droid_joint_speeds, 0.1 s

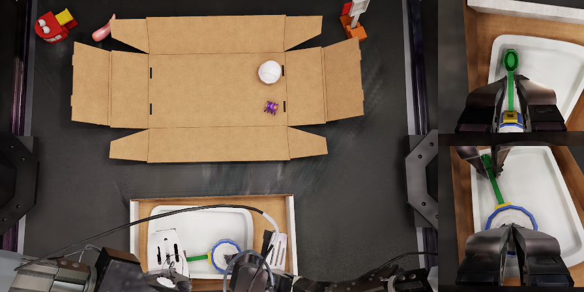R joints 32 21 30 -86 31 119, -150 -14 41, 15 72 -68, 98 -21 0, 0. L joints -23 24 12 -1 54 147, -160 88 24, 0 2 -100, 99 13 1, 7. Camera -10 5 717, 12 0 -99, 0 -100 0

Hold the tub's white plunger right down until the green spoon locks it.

[0.00, 0.01, 0.01, -0.02, 0.00, 0.02, 1.00, -0.06, -0.13, 0.19, 0.00, -0.04, -0.06, 1.00]
